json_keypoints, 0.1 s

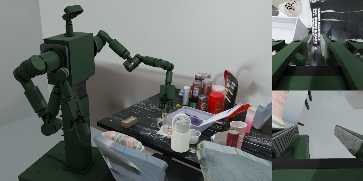R 320 -441 101, 31 -1 -95, -2 -100 0, 85. L 604 96 28, 5 -52 -85, -97 19 -18, 18. Camera 1033 -1614 854, -32 88 -34, 94 34 0
{"right": {"points": [282.8, -439.5, 214.9, 321.1, -388.2, 100.6, 319.1, -493.4, 101.1]}, "left": {"points": [597.1, 159.4, 130.1, 585.3, 100.0, 24.7, 622.1, 92.9, 31.5]}}

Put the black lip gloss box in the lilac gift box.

{"left": {"points": [597.6, 159.8, 148.4, 587.3, 100.5, 43.2, 620.5, 94.1, 49.1]}}
